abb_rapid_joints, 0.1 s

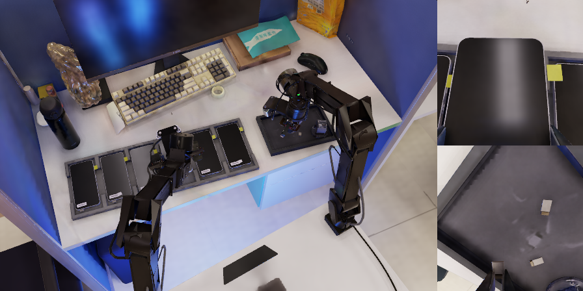R joints -8 101 73 -59 -2 -37, 320 -333 63, 1 4 -100, 50 -86 -3, 7. L joints -36 111 71 -7 -21 -21, 422 37 65, 68 -15 -71, -17 -98 5, 76. Camera -226 225 1209, 45 -24 -86, -48 -88 -1
T_ROB_R: MoveAbsJ [-7.7,100.5,72.7,-59.5,-1.8,-36.6], vmax, fine, tool0;
T_ROB_R: g_MoveTo 7.1;
T_ROB_L: MoveAbsJ [-35.9,110.5,71.1,-6.6,-20.5,-21.3], vmax, fine, tool0;
T_ROB_L: g_MoveTo 75.9;

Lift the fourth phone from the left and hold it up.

T_ROB_R: MoveAbsJ [-6.7,100.5,77.3,-66.4,-6.2,-30.9], vmax, fine, tool0;
T_ROB_R: g_MoveTo 0.0;
T_ROB_L: MoveAbsJ [-35.4,110.1,75.3,-14.4,-16.8,-26.2], vmax, fine, tool0;
T_ROB_L: g_MoveTo 61.8;
